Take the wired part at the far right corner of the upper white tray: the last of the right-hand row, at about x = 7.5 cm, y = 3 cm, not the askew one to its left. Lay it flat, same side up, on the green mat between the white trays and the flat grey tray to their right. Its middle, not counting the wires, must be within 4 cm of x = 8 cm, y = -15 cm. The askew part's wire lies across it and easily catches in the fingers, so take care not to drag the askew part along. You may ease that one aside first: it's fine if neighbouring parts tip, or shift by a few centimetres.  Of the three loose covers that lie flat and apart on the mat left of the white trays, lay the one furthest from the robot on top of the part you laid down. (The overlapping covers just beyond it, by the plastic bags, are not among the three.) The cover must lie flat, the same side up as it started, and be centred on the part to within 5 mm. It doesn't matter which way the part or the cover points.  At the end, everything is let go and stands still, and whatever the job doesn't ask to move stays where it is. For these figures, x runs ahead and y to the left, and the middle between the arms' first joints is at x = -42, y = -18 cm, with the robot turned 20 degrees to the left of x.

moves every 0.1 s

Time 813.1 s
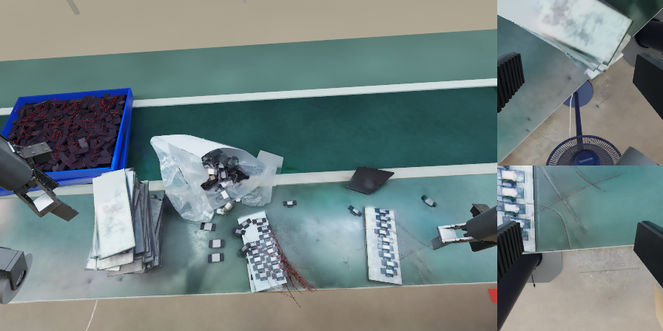C560 R606662281497600499600503493075e629630226 L410612292504600494571493430075e379594263

R494501502
R486503502 L502500500
R472503507501498500500 L502501500
R460504511
R446505515502497501500
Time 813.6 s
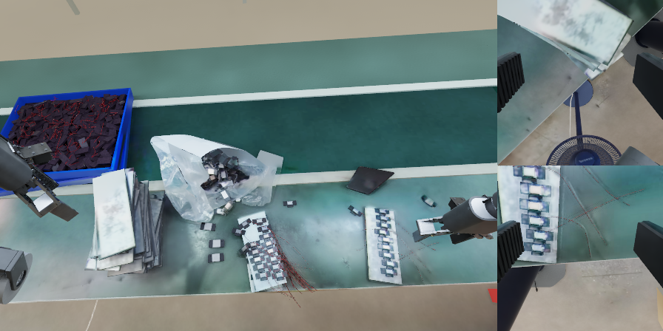C560 R595663287498600501600502494075e621629230 L409612292503600494571493430075e379594263

R437505519503496501500e465496514
R433506519503496501476e462493515
R434506519502496500476
R432506519502496500483
R432505519503495501500
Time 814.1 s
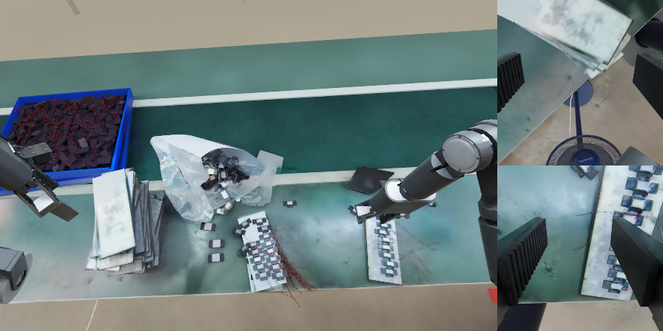C560 R567666300499600507600502499047e602626238 L409612292503600494571493430075e379594263

R432505518504495501500
R432505518503496501500
R431506517503495501500
R432505517503495500500
R432506515503496500500
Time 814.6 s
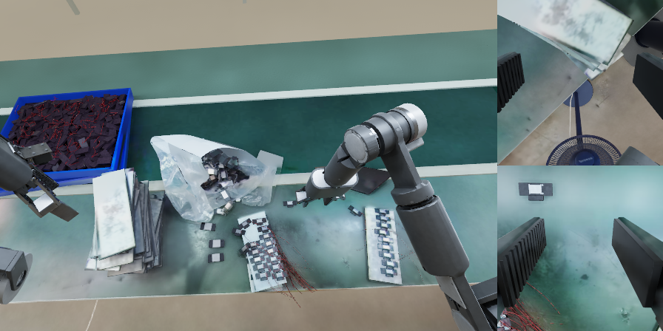C560 R531669315498599515600501508049e578617243 L409612292503600494571493430075e379594263

R432506515503496501500
R438505512502496501500e462467506
R444504510502497500500e465464506
R457504508502498500500
R463504503501498500500
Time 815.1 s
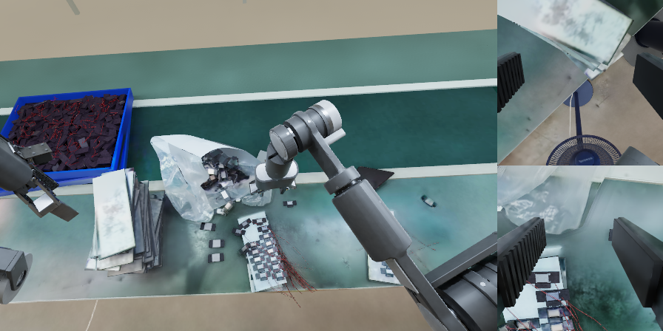C560 R506672323498598521599500513049e561603245 L409612292503600494571493430075e379594263

R474505499
R480504495500499501500
R485511490e498500498
R487518484e501506497
R495516486
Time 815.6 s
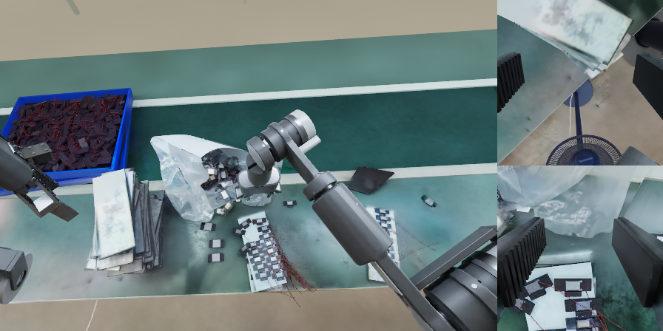C560 R497676322497597522599499514049e555599245 L409612292503600494571493430075e379594263

R498513488
R498508492
R498505495
R498503497
R498502496
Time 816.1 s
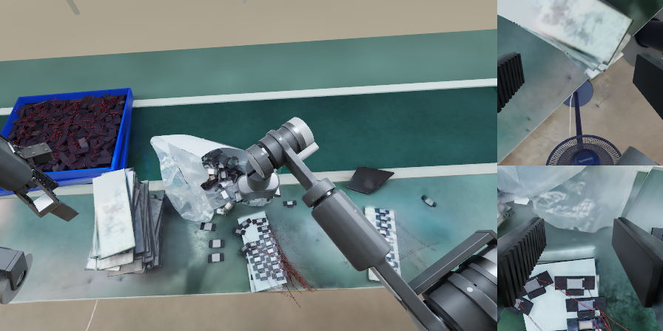C560 R497678320497597522599499514049e556601244 L409612292503600494571493430075e379594263

R498502496
R498502497
R499501498
R500501498
hold
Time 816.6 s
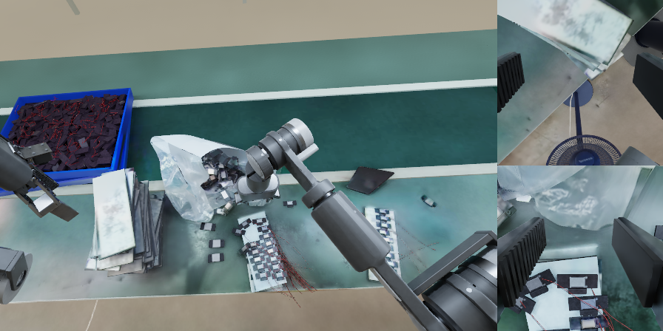C560 R496678320497598522599500514049e556602244 L409613292503600494571493430075e379594263

hold
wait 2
R501505495
R501510491
R502513489
R502513489
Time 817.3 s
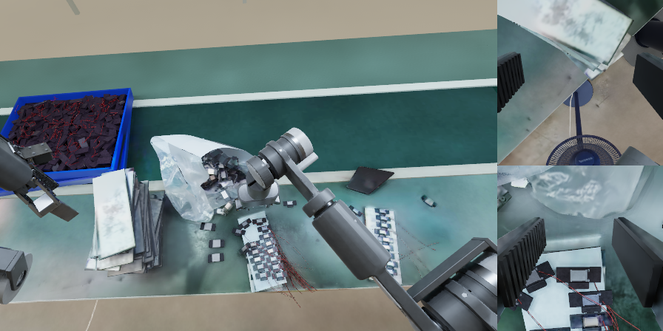C560 R496682316497597522599500514049e558606242 L409613292503600494571493430075e379594263

R502511491e509507500
R502509493e509503503
R504504499
R502501501
hold
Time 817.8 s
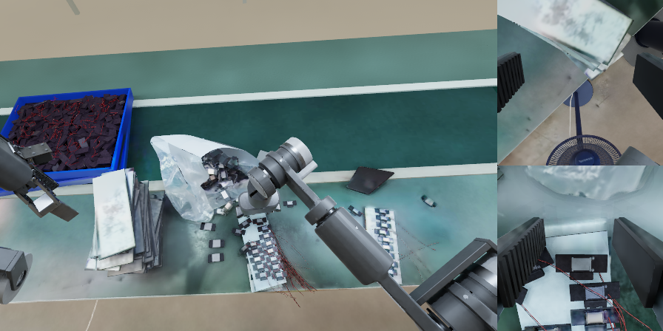C560 R496685313496598521599501514050e560608242 L409613292503600494571493430075e379594263

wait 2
R502499500
R503499501500501500500
R502500500
R500500499
R501500496
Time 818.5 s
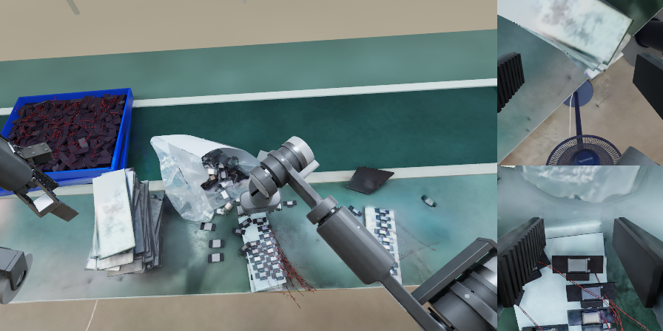C560 R497684314497598522599500513050e561608242 L409613292503600494571493430075e379594263

R501499494e507499504
R501500493e508499504
R504500495
R502500496
R501500496
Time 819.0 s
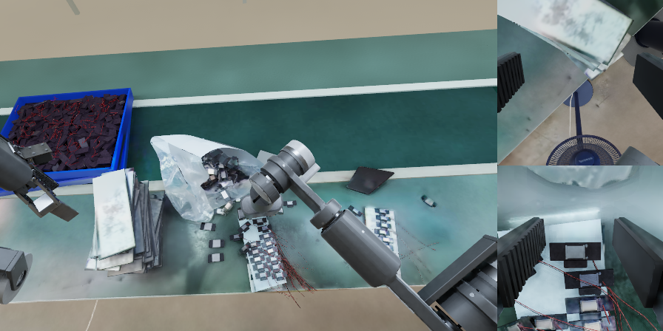C560 R498684311497598522599500513050e564609243 L409613292503600494571493430075e379594263

R500501497
hold
hold
hold
R499501498
R498502497
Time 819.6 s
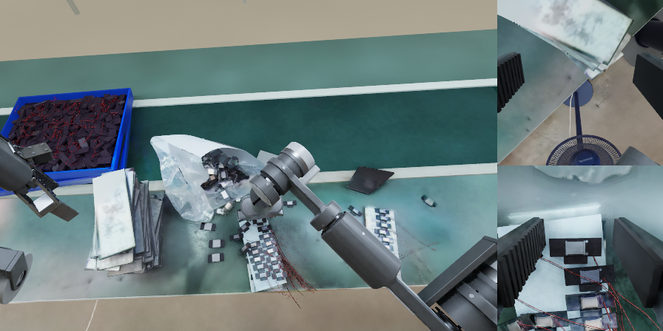C560 R498684310497598522599500513050e564610243 L409613292503600494571493430075e379594263

R498501498500500500484
R499501499500500500484
R500500500500500500488
hold
hold
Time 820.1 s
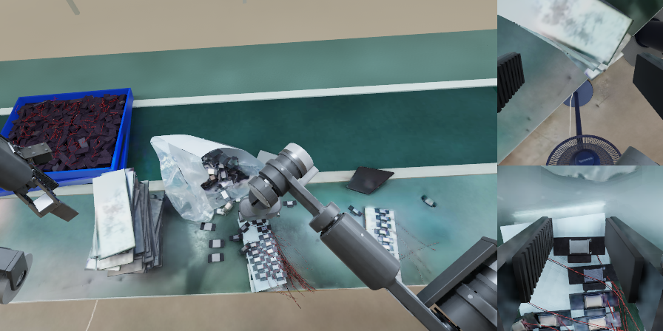C560 R497684310497597522599500513039e564610243 L409613292503600494571493430075e379594263

hold
R500497500500500500506
R500495499
R500489500
R500484501e503489508
R500486501e504489508
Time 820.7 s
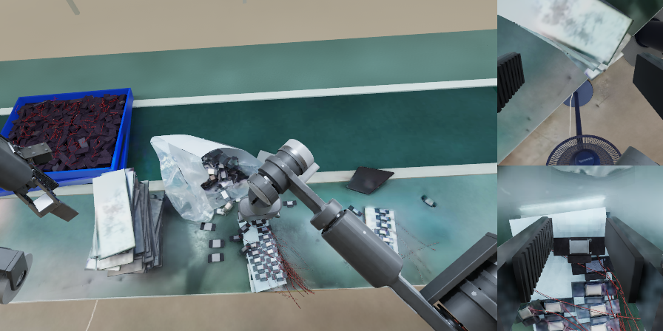C560 R497681308497598521599501513039e565609244 L409613292503600494571493430075e379594263

R502489503
R501495502
R500498501
hold
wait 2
R505499498
